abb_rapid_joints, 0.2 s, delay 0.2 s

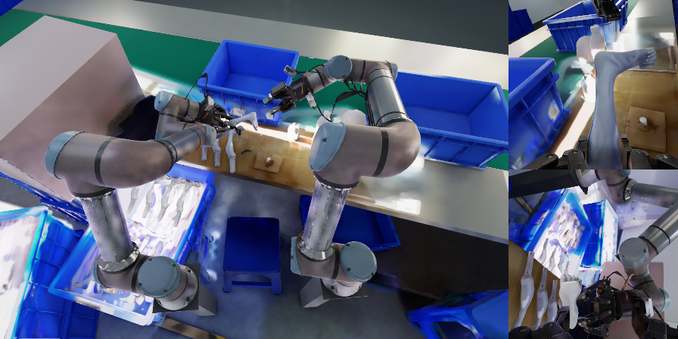R joints 77 -69 80 -58 -35 -50, 578 -78 316, -17 89 -42, -14 40 91, 68. L joints 75 -66 105 -158 -137 -113, 614 73 196, 12 -79 -60, -98 -2 -18, 37. Camera -180 22 1066, 53 -3 -85, -7 -100 -1
T_ROB_R: MoveAbsJ [76.9,-69.3,79.6,-58.3,-34.6,-49.9], vmax, fine, tool0;
T_ROB_R: g_MoveTo 67.5;
T_ROB_L: MoveAbsJ [74.7,-65.8,104.9,-157.8,-137.0,-113.4], vmax, fine, tool0;
T_ROB_L: g_MoveTo 36.8;

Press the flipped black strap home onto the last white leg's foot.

T_ROB_R: MoveAbsJ [76.5,-71.0,83.6,-62.7,-34.1,-39.9], vmax, fine, tool0;
T_ROB_R: g_MoveTo 27.9;
T_ROB_L: MoveAbsJ [75.0,-67.7,104.4,-153.8,-134.7,-124.1], vmax, fine, tool0;
T_ROB_L: g_MoveTo 20.0;
